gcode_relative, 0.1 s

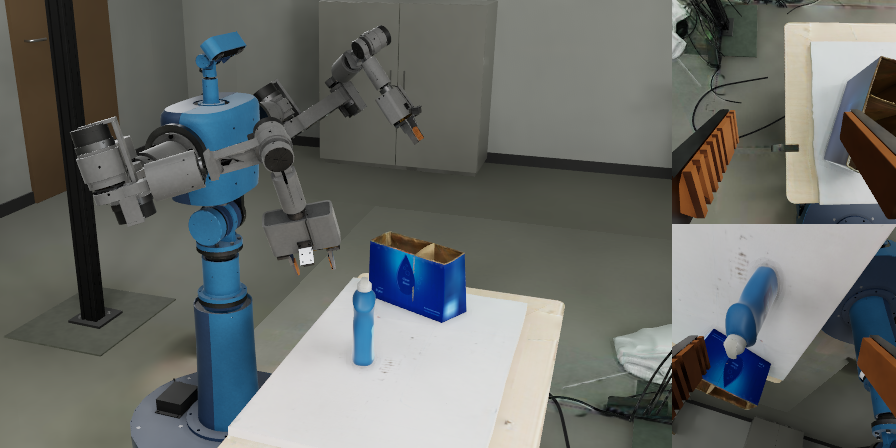R 412 -346 293, 6 44 -90, -93 -29 -21, 68. L 446 352 407, 59 -2 -81, -1 -100 2, 47. Camera 943 -1677 908, -32 88 -34, 94 34 0

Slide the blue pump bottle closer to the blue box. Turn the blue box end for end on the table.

T1 G91 G1 X15.0 Y11.6 Z-16.3 A2.3 B3.1 C-1.6 S68.0
T2 G91 G1 X7.1 Y-17.0 Z-19.4 A0.5 B1.0 C-2.6 S45.5
